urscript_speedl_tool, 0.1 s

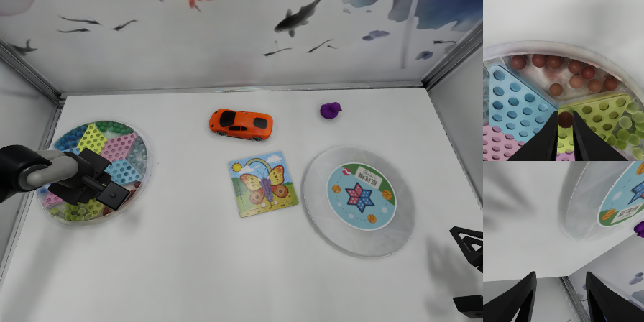R 455 466 33, -8 72 69, -80 -46 38, 43. L -309 502 144, 0 100 -1, -47 0 -88, 12. Camera 551, 1 92 39, 100 -1 0

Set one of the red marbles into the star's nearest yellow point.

speedl(in_tool([0.000, 0.000, 0.000, 0.00, 0.00, 0.00]), a=5) # right
rq_move(127) # right
speedl(in_tool([-0.027, 0.012, -0.003, 0.00, 0.00, 0.00]), a=5) # left
rq_move(232) # left
